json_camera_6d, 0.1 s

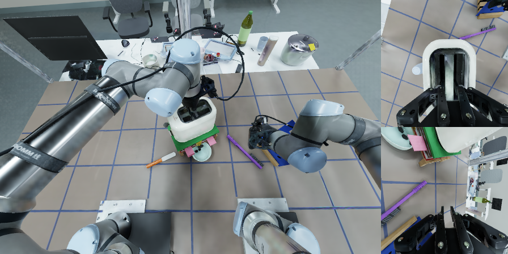R 315 -3 647, -1 -30 95, -7 -95 -30, 21. L 3 -57 603, 5 41 91, 43 81 -39, 29. Camera 810, -5 -42 -91
{"right": {"position": [0.315, -0.003, 0.647], "rotation": [-0.997, 0.073, 0.013, -0.074, -0.952, -0.297], "gripper": 0.021}, "left": {"position": [0.003, -0.057, 0.603], "rotation": [0.903, -0.408, 0.137, 0.428, 0.814, -0.394], "gripper": 0.029}}

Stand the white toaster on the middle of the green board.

{"right": {"position": [0.315, -0.003, 0.647], "rotation": [-0.997, 0.073, 0.013, -0.074, -0.952, -0.297], "gripper": 0.021}, "left": {"position": [0.002, -0.074, 0.568], "rotation": [0.902, -0.408, 0.137, 0.428, 0.814, -0.393], "gripper": 0.029}}
